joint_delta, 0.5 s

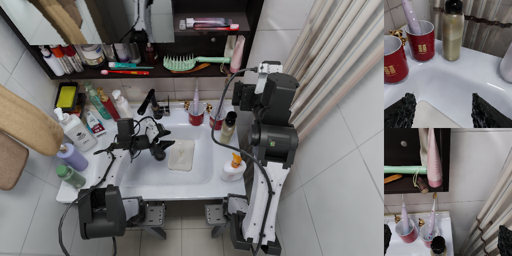R joints -10 64 108 -65 -4 -2, 265 -222 483, 93 -8 -37, -9 -100 0, 94. L joints 3 68 37 -16 63 43, 272 54 179, 35 -87 -34, -92 -38 3, 49. Camera -160 -32 946, 53 -1 -85, -2 -100 -1

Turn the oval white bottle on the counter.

R500500500500500500501 L370563554462537550501
